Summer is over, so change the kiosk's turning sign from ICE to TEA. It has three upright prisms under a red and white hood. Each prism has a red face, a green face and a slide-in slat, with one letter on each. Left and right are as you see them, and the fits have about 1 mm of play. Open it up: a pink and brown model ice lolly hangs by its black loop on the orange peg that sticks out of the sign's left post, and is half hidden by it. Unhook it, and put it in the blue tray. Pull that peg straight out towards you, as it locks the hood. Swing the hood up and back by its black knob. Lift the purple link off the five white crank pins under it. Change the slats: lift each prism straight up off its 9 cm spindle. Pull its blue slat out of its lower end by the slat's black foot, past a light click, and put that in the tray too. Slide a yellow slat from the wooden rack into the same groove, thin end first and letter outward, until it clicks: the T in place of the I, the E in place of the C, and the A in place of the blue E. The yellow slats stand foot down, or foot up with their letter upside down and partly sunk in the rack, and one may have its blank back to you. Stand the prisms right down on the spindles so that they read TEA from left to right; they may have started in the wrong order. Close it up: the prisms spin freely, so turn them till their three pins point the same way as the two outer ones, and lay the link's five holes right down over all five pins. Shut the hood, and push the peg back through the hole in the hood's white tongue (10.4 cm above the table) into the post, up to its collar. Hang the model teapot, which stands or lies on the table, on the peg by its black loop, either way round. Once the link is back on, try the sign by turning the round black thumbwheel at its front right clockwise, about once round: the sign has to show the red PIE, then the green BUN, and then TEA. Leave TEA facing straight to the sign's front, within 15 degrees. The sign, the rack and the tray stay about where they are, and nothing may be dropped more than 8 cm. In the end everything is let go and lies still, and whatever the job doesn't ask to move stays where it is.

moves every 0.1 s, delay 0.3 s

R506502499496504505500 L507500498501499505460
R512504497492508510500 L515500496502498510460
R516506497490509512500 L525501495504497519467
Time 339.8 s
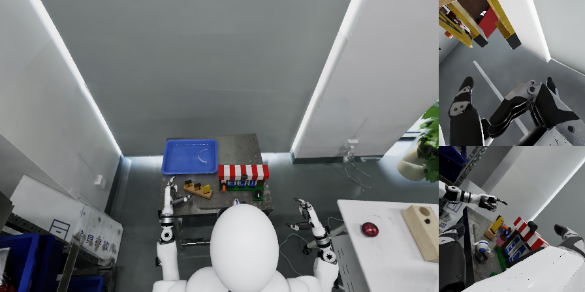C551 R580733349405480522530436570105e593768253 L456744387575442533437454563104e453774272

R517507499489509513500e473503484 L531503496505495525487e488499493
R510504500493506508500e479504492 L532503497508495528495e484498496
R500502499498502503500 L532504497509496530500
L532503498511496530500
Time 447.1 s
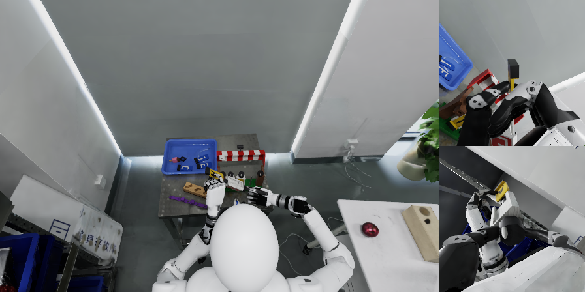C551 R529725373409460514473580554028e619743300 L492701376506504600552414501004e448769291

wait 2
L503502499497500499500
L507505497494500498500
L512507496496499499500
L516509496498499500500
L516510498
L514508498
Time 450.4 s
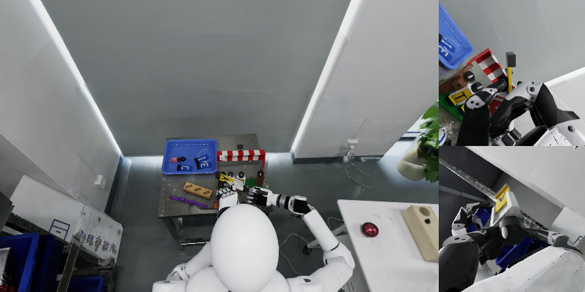C551 R529726373409460514473580554028e619743300 L505708369507508599549413503011e456772287

L481476487484514488500
L488474493482516490500
L498476501481518494500
L493473510483517490500e501478555
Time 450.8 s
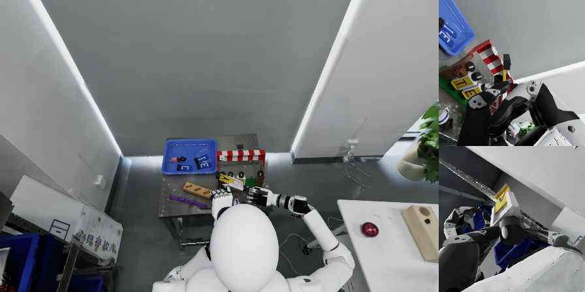C551 R529726373409460514473580554028e619743300 L500702364522521595540409511005e453771286

L484469515484514485500e498471559
L478477518479514482500
L475484519475515479500
L475488516475515480500
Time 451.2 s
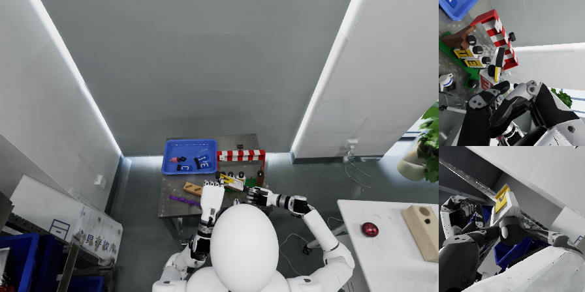C551 R529726373409460514473580554028e619743300 L498695366549542576531410530005e453766300

L477491513477516483500
L485499511478517485500e477479517
L491507511477518485500e480486509
L501517512477518487500
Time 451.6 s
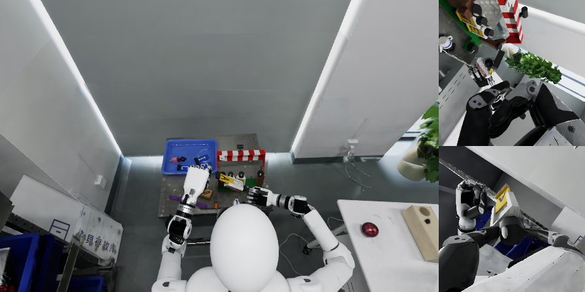C551 R529726373409460514473580554028e619743300 L491692372577547543518419556005e450754317

L509521514478518487500
L514519510483515489500
L513514507488512492500e496501498
L507507503494507496500e491500498
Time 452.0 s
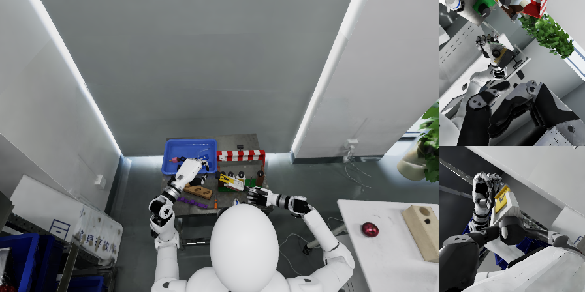C551 R529726373409460514473580554028e619743300 L490697376592538505521437575005e445749321

L499504502
hold
hold
L504504502498502498500
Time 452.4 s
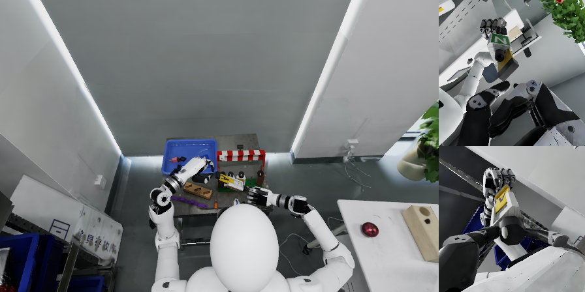C551 R529726373409460514473580554028e619743300 L494701379595528487527446580005e446750320

L508508503497504497500
L511508502497503497500
L512507500498502498500
L515508497500499500500e500506494
L518509495501497502500e499507492
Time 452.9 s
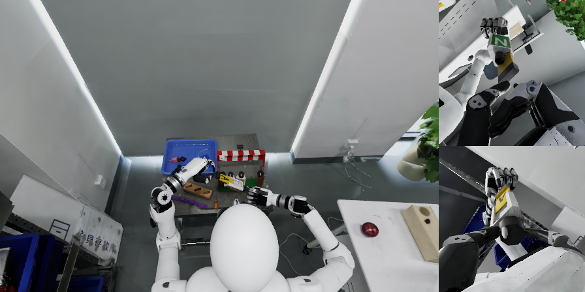C551 R529726373409460514473580554028e619743300 L496703379595526484528448580005e447751320

L518510495502497503500
L516508496502497502500
L514507496
L512506496
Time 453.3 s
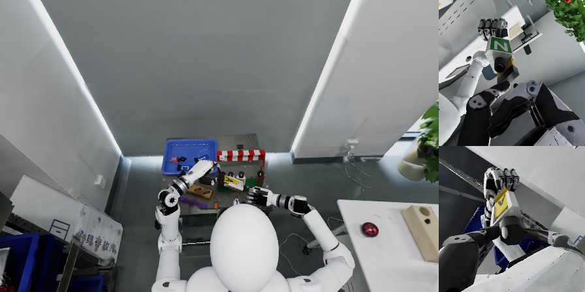C551 R529726373409460514473580554028e619743300 L502706379595526486527448581005e448753318

L507504498e497501498
L502501499e494499499
hold
hold
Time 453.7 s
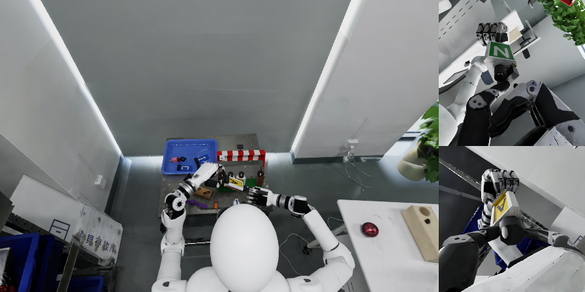C551 R529726373409460514473580554028e619743300 L507709378595528488525447581005e450755316

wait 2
L493496502
L485492504
R505496502506501498490e511487498 L482496505499499501533
R509492503512502497490e515484495 L484504503499499502533
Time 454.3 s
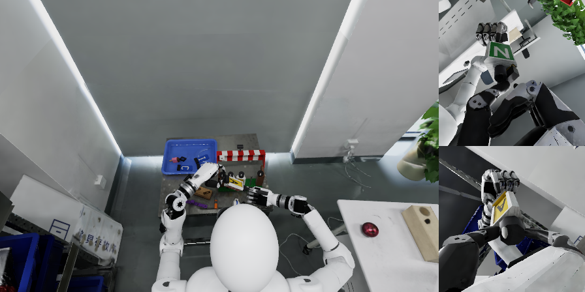C551 R529725373409460514473580554028e620742300 L507709377595528488526447581005e448755316

R517489508522503493490 L481519502497500505518
R517491511528503490490 L476532503494500508505
R513495514529500489490 L469545503492499511500
R511498516530498487490e504489506 L465553502492500514500
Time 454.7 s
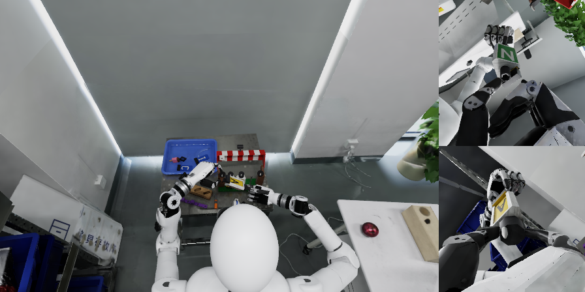C551 R531723374408461509476572565028e622739299 L501709378594530486528449581029e444754316

R511495518530496486490e504484511 L462557501491501515500
R513490518531495485490 L462557501491501514500
R513486516531493483490 L463556501491501514500
R513484513530492482490 L463557500491501515500e471495482
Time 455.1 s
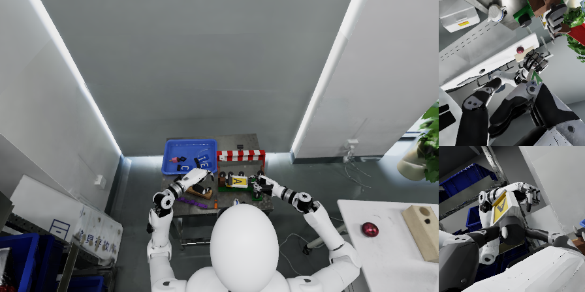C551 R535722379403477493484540590028e624737300 L489728378588544481537463585029e435755310

R516479510529492480490 L465555500492501515500e472493485
R516478507527491479490 L465554500492501515500
R516476505526491477490 L472542500494501511500
R516476505525492476490 L479531501496501508500
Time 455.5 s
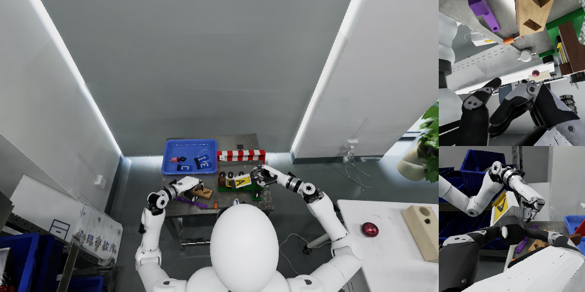C551 R539719384403508477478503597028e624730306 L475751378577558473545482588030e425755303

R513479506523492474490 L489515501498500505500
R510482508522493473490 L496505501
R504486511521493472490
R499490514520494472490
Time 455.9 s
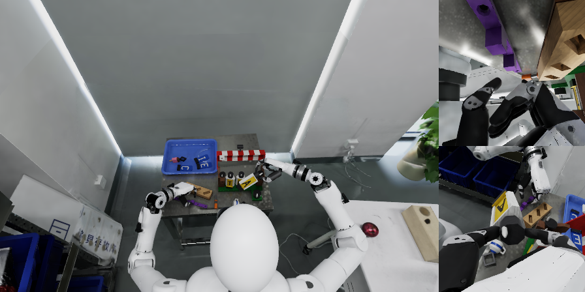C551 R545714385417548474460480590028e625718312 L465766378567566466548496588030e420753300

R492497518518495471490
R489501522517497470490
R486504524515498471490
R484505525514500473490e470487526
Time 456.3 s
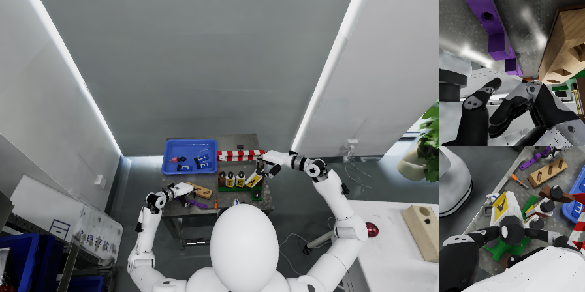C551 R547714390448584486443478579028e621708319 L465767378566567466548497588030e420753300

R487504522511501479490e474492521
R489505517508502484490
R495501511505502491490
R496497503
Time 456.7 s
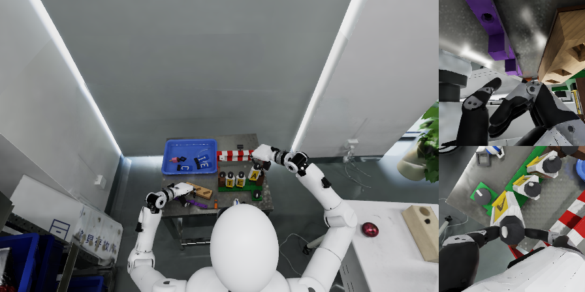C551 R545718400487599505435488575028e612701328 L465767378566567466548497588030e420753300

R499498501
hold
hold
hold
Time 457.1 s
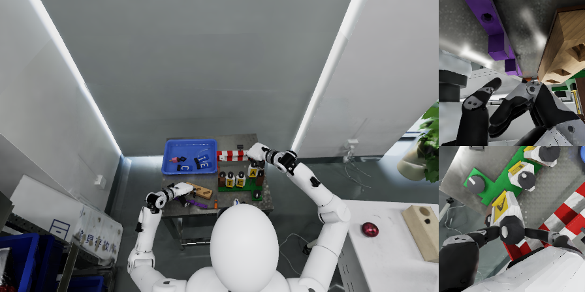C551 R543719403498599510435491576028e608700331 L465767378566567466548497588030e420753300

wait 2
R501505500500499501490
R502511500500498502490
R503519498
R503523498
R502528498
R502532499
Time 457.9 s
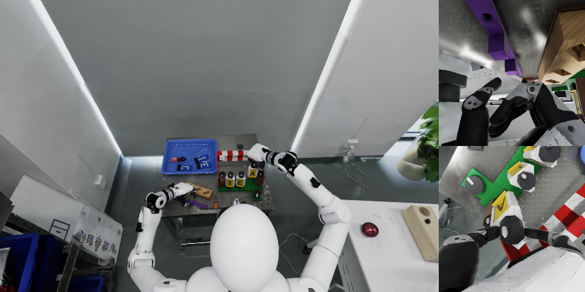C551 R543722403497599511434490575028e609701330 L465767378566567466548497588030e420753300

R502533499
R501532499
R501526499499503500490
R500521499499506500490
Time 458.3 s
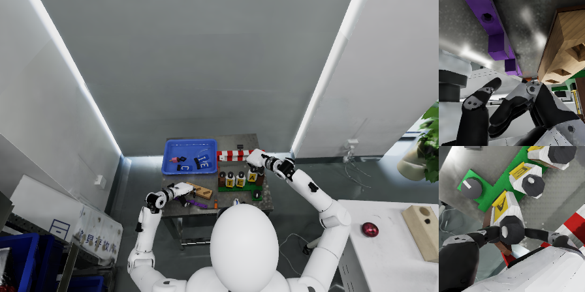C551 R543732403496599511434489574028e611707329 L465767378566567466548497588030e420753300

R499514499499509500490
R499509499499511500490
R499508499499509500490
R498509499499506500490
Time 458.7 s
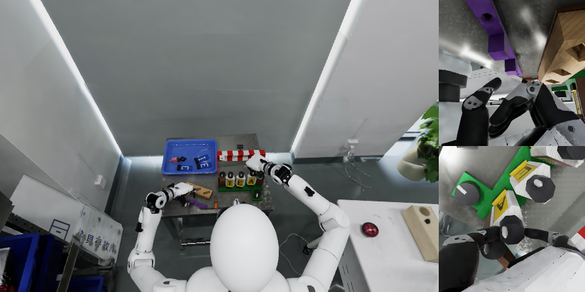C551 R543741403497599511439489579028e611711328 L465767378566567466548497588030e420753300

R499505499499503500525e496508501
R499501499500501500525e497506501
R499502499500500500519
R499503499499499500505
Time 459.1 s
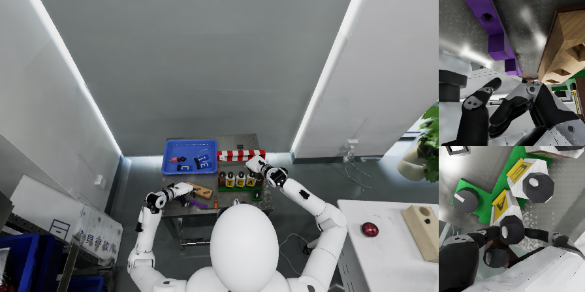C551 R543743403498599511449490585028e610713329 L465767378566567466548497588030e420753300

hold
hold
hold
hold
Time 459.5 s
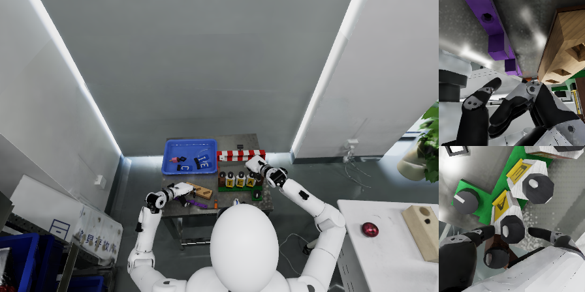C551 R543744403498599511449490585040e609714329 L465767378566567466548497588030e420753300

L500512499501501500500
L500524499
L501521497500500500492
L503509497499500499492
L503502498500501499472
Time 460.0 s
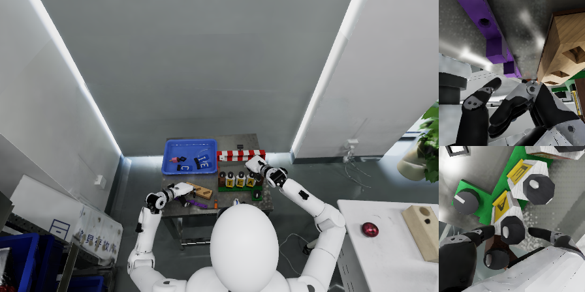C551 R543744403498599511449490585040e609714329 L464769378566568467548495588030e420754299

L502501499500501500474
L502501499499500500489
L502501499499500500489
L502501499500500500489
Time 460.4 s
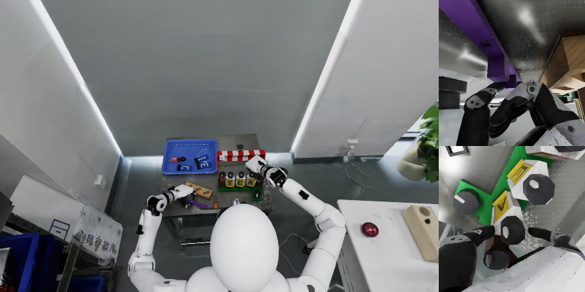C551 R543744403498599511449490585040e609714329 L464772378566568467548495587016e420755297

hold
hold
hold
hold
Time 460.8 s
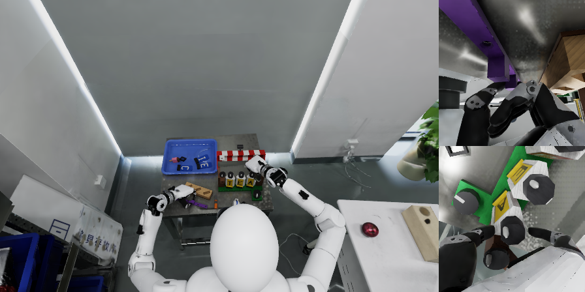C551 R543744403498599511449490585040e609714329 L464772378566568467548495588016e420755297

R500488500 L501490500
R500477501501501500500 L502479501501501500490
R506475502502501500513 L510471505502500499490
R511481500502500500513 L516472506501499498490
R521489499502499500508 L532465508499497498490
R527493498503499500500 L543458511497495498490
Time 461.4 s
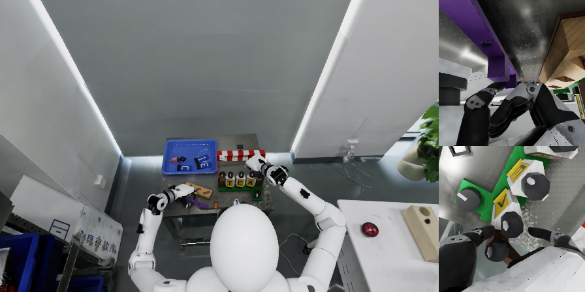C551 R543739403498599511449490585043e609712329 L466768378566567467548496588016e421754300

R535498498504500500500 L552452514497495498490
R539500497504499500500 L554452515497494498490e522468546
R546502498506498500500 L556452515499494499490e521461545
R549503500507497500500 L552453516500494502490
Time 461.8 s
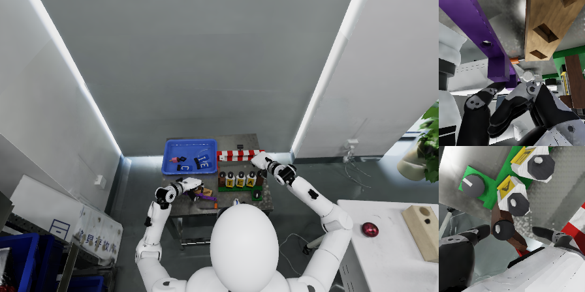C551 R550735403497599515447486584050e615710325 L479755381570564468542499591016e427750311

R544510501507497500500 L554457516500495502490
R537514504507497500500e517509473 L556459516501496501490
R531522506509496500500e513513476 L553471514502496501490e534462525
R527531508511494501500 L549480514503496502490e532467518
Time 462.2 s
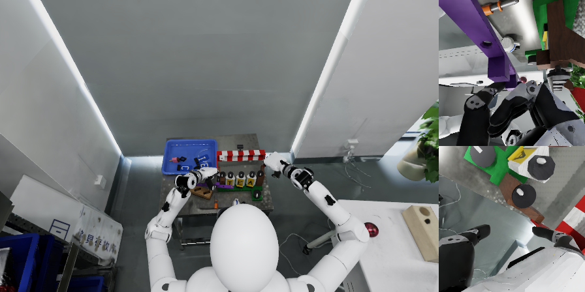C551 R565734403494597524442477578050e625711315 L500738387573563473532503595016e438736328

R529533505511493501500 L545494516504496503490
R534531504511494501500 L547502516504496502490
R539529503513494501500 L539509514504496501490
R542528503515492501500 L532509513505497500490
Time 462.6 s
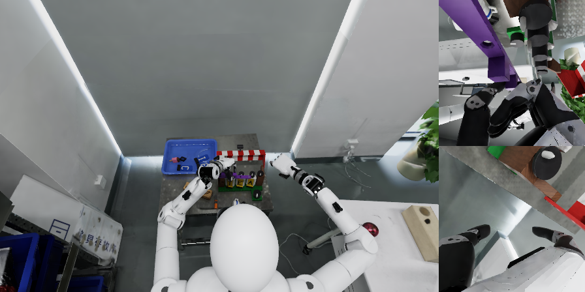C551 R575741407489591540436463567050e630715305 L521729394573565480525502597016e452724337

R532525502515491502500 L516505507503498500490
R519521502514490502500 L506502501
R506513501508494501500
R501506501
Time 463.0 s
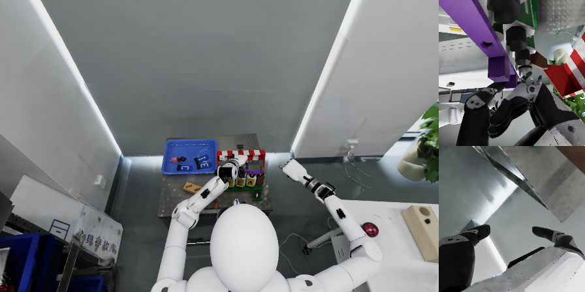C551 R589749410481579558430448548050e633719299 L535732400573567487521496598016e465723338

hold
hold
hold
hold
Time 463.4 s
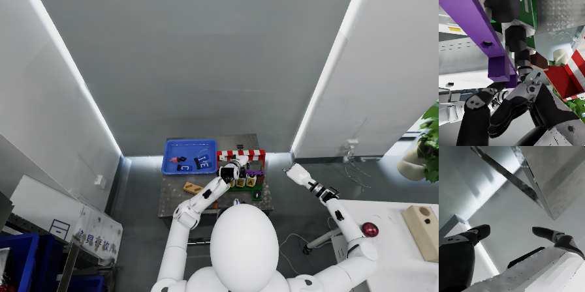C551 R592754410475573564428442538050e632722299 L535733400573567488520496598016e466723338

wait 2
L498502501499499500490
L496504501498497501490
L497506501
L499506500
L499507500
L500508499
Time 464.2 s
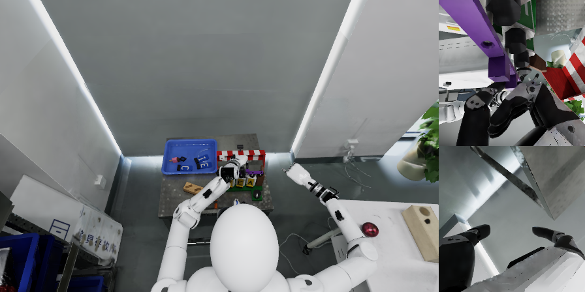C551 R592753410476573564428442538050e632722299 L535733400573567489518497598016e466723338

L500509499
L500511499
L500511499
L500510499
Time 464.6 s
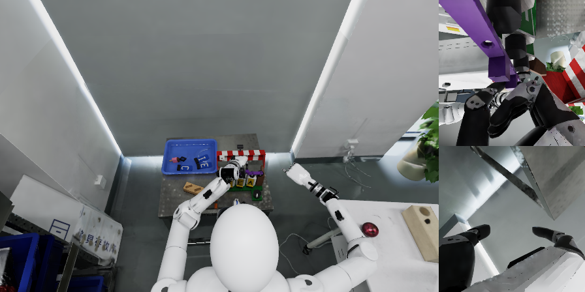C551 R592753410476573564428442538050e632722299 L534736401573567489517497598016e466724338

L500506499e503508496
L500503499e503506497
L500502499
hold
